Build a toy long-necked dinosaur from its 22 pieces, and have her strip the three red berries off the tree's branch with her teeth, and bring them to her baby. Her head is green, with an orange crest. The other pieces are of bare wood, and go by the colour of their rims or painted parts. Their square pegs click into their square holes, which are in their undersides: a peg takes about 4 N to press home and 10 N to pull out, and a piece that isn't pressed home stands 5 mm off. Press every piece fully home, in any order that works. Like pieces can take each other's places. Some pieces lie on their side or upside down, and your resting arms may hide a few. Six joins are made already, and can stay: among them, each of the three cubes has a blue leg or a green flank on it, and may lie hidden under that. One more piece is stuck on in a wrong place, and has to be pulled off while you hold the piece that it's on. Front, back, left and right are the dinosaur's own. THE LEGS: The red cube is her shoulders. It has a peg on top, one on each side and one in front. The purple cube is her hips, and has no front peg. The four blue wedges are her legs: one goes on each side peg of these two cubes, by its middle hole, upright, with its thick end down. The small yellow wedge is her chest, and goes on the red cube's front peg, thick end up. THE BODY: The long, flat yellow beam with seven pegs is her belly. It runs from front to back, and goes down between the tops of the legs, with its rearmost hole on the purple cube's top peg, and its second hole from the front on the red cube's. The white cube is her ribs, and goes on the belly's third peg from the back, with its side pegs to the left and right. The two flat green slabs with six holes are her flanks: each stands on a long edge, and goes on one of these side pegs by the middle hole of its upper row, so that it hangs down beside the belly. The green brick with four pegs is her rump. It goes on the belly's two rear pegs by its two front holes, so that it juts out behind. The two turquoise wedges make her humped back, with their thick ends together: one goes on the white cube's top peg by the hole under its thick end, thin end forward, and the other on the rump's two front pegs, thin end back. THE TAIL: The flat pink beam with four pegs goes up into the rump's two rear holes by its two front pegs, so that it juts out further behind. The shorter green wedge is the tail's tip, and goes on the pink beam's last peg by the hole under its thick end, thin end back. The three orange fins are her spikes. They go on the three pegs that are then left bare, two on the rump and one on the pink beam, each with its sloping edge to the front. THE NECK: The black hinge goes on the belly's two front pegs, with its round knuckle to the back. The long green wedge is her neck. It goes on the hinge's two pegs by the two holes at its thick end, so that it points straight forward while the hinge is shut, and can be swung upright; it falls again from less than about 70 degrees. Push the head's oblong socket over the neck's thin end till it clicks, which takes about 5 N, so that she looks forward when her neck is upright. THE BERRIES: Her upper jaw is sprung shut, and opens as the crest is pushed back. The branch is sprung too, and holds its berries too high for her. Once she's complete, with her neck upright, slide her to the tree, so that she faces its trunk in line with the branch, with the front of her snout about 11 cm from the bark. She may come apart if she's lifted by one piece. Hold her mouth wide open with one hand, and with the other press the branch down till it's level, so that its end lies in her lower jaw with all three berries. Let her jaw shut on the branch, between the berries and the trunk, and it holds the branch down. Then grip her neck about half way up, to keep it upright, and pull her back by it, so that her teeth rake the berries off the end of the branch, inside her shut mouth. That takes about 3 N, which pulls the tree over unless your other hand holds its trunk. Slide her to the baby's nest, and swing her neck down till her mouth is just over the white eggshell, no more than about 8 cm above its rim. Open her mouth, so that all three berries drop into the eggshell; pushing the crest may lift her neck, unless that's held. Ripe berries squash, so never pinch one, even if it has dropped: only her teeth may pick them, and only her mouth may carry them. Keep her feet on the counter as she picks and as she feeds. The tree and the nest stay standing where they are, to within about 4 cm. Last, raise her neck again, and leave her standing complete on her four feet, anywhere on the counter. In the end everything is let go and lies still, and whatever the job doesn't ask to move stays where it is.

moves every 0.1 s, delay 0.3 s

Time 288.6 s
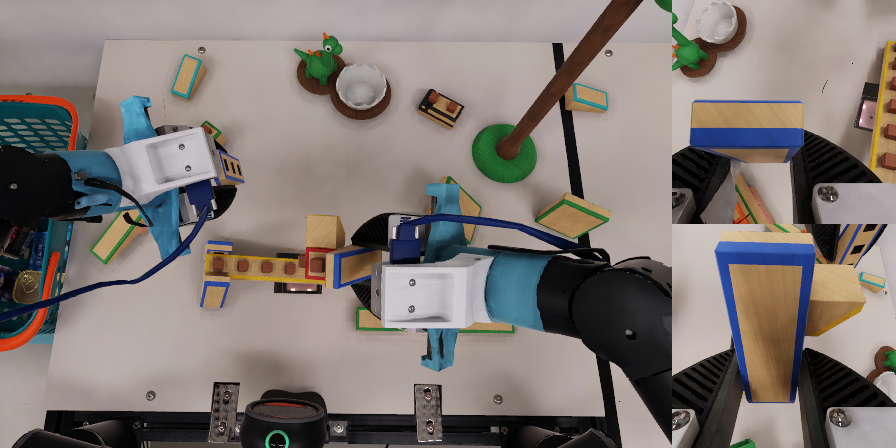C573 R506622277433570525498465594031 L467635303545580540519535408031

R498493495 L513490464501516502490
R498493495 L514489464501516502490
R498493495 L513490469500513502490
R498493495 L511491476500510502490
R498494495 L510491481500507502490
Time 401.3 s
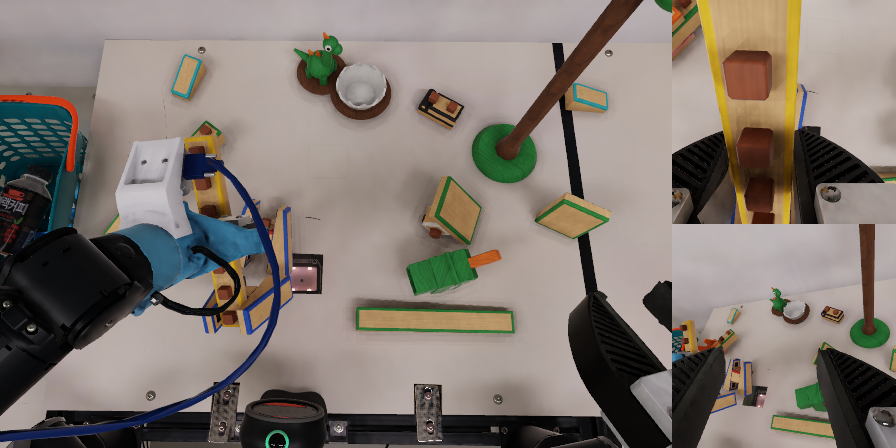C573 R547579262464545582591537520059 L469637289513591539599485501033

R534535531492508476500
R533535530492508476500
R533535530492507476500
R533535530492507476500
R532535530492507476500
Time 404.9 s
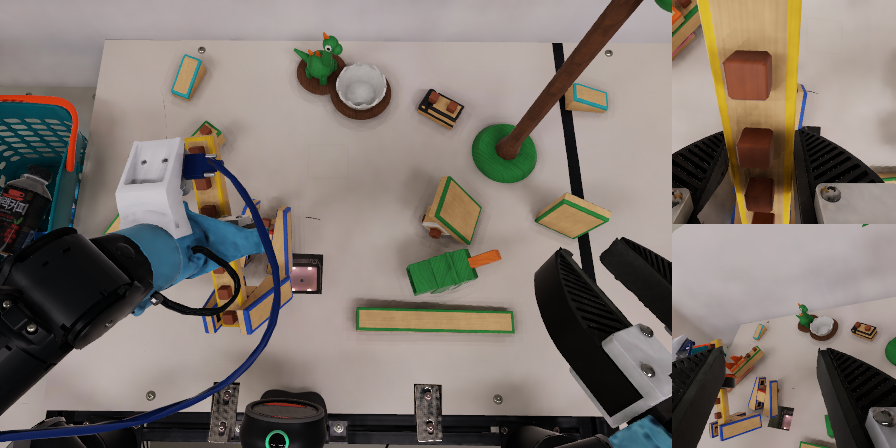C573 R539575270453530583582549529059 L469637289513591539599485501033

R523512570515516494500
R528515569515518494500
R532517566514520495500
R538520563513523494500
R545524560511526493500
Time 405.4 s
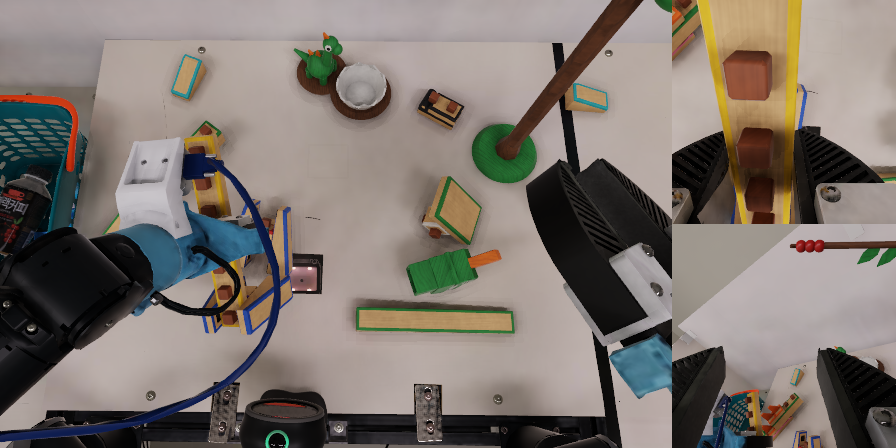C573 R537567282453503588569564535059 L469637289513591539599485501033

R550529555510528492500
R554533550508530491500
R558536545506532490500
R560539538504533488500
R563543532502535486500
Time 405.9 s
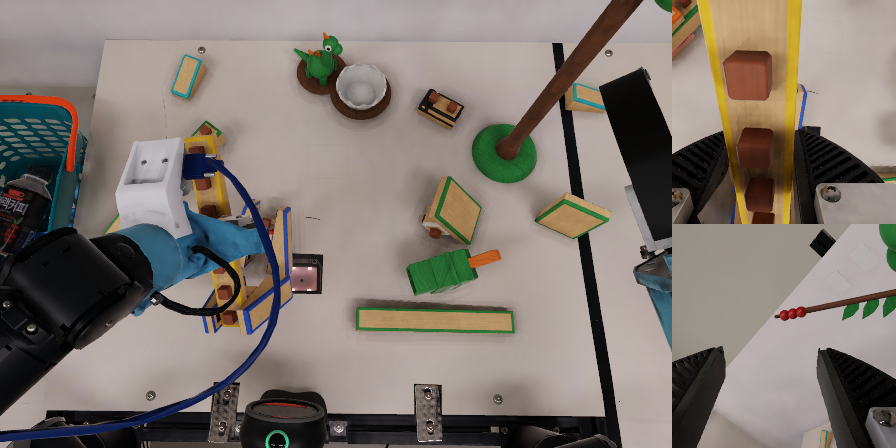C573 R547565293473481594555577531059 L469637289513591539599485501033

R563545525500536483500
R562546519498536481500
R560545512496535479500
R556544506494534477500
R552541501492532476500
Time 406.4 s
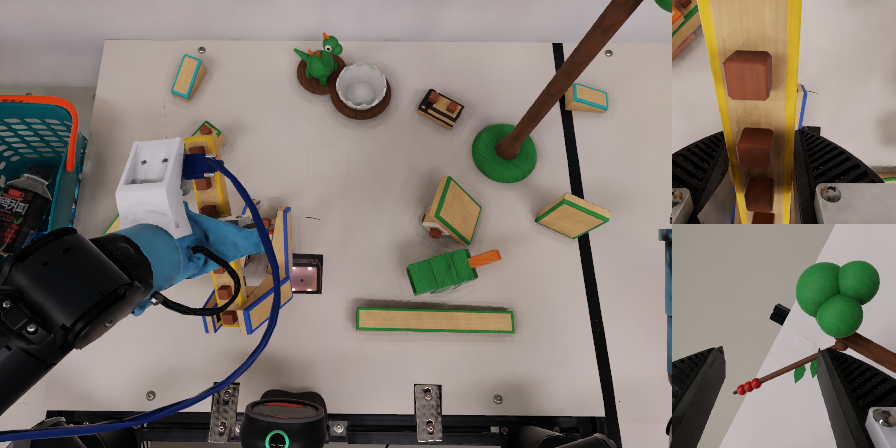C573 R569572298511474596543588519059 L469637289513591539599485501033

R547538498491531475500
R541535496489529474500
R536531495488526472500
R529526496488523471500
R522522498487520471500
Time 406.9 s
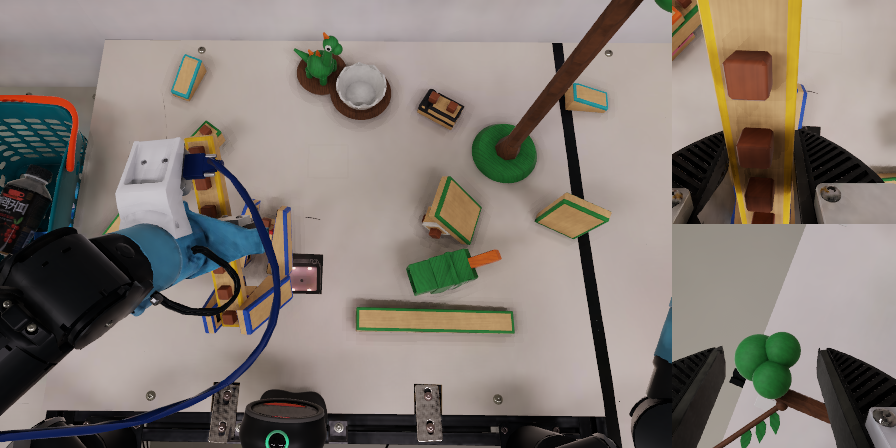C573 R585581295537478590538592507059 L469637289513591539599485501033

R517518500487517470500
R512514502487514470500
R507512504487512469500
R505511505487511469500
R505510505487511470500
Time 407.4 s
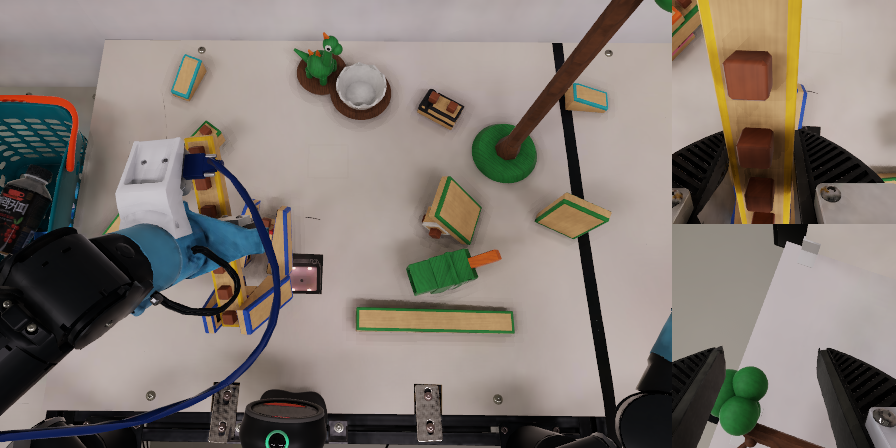C573 R592586292548480585536593501059 L469637289513591539599485501033

R505510506487511470500
R505510505487511469500
R505509505487511469500
R505509505487510469500
R504509506487510469500
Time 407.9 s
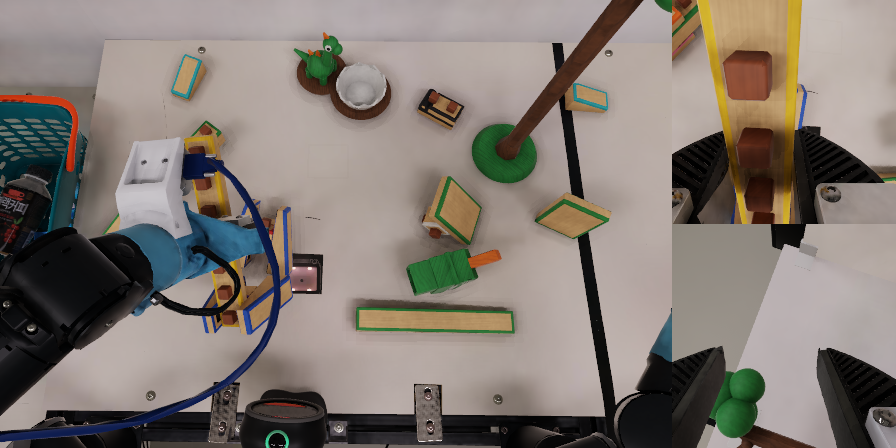C573 R592586292549481585536593501059 L469637289513591539599485501033

R503510506487510470500
R503509506487510470500
R504509506487510469500
R505509505487510469500
R504509506487510469500
R503509506487510469500
R503509506487510469500
R504509506488510469500
R504509506488510469500
R504509506487510469500
R504509506487510469500
R504509506487510469500
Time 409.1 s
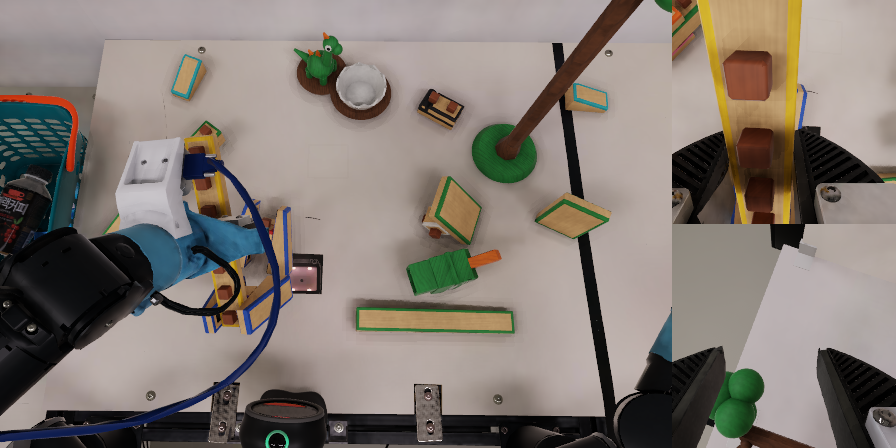C573 R592586292549481585536593501059 L469637289513591539599485501033

R504509506487510469500
R504509506487510470500
R504509506487510470500
R502505505489508472500
R501502504491508473500
R501502504491508473500
R501501504491507474500
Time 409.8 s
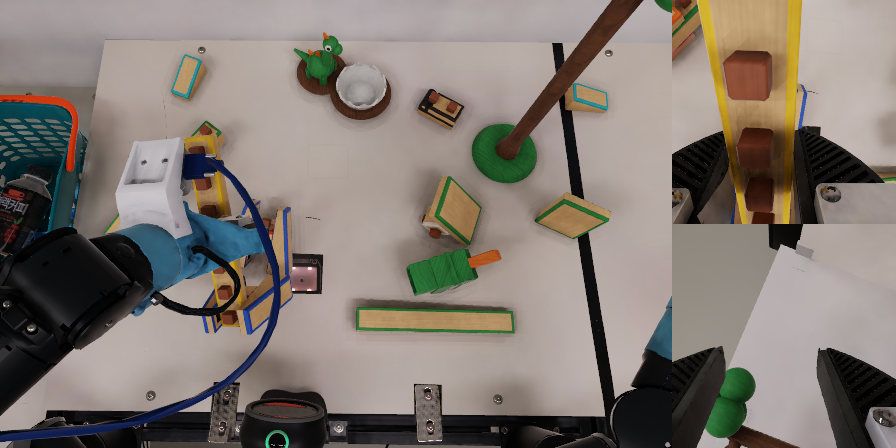C573 R593588293550482585539592497059 L469637289513591539599485501033

R500501505491507474500
R498501505491506474500
R498501505491506474500
R499501505491506474500
R499501505491506474500
R498501505491506474500
R499501505491506474500
R499501505491506474500
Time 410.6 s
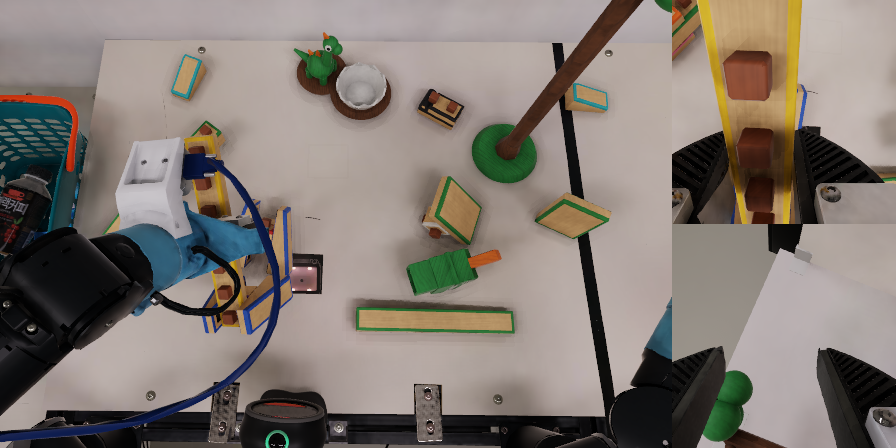C573 R593588292551481584539592496059 L469637289513591539599485501033

R499501505491506474500
R499502505491506475500
R499502505491506475500
R499502505491506475500
R498502505491506475500
